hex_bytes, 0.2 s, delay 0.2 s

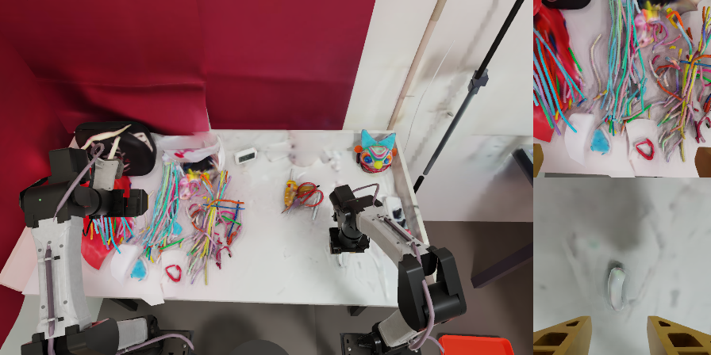R 209 916 360, 1 100 -2, 100 -1 3, 34. L -373 671 391, 2 87 49, 100 -2 -1, 94. Camera 981, -2 83 56, 100 2 0

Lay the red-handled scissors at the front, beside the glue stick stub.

8BE7FC8207FF80B63FA1E800800800800800800000
